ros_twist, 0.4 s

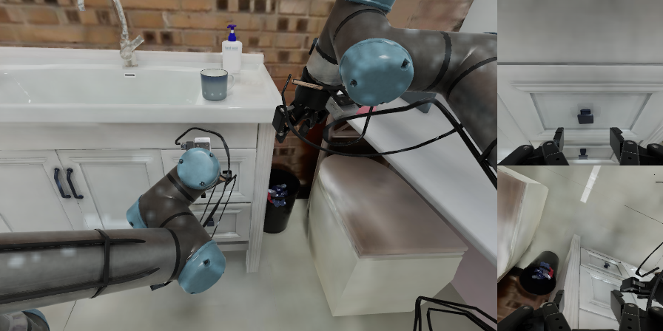R 426 -171 607, 35 15 -93, -39 92 0, 61. L 518 35 411, 74 0 -67, 1 -100 0, 60. Camera -102 -5 897, 81 -11 -58, -10 -99 5

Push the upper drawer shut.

finished: true
